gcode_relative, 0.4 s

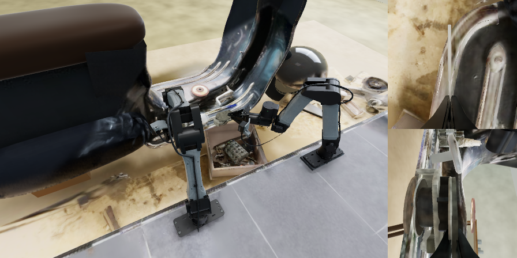R 344 -6 54, 65 76 -6, 6 4 100, 6. L 363 330 25, -9 36 -93, 99 17 -2, 3. Camera -217 462 769, 59 -28 -76, -43 -90 0

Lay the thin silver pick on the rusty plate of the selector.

T1 G91 G1 X-6.9 Y3.6 Z28.8 A1.6 B5.1 C-9.2 S0.0
T2 G91 G1 X-4.6 Y-6.5 Z33.3 A2.2 B0.2 C-10.6 S0.0
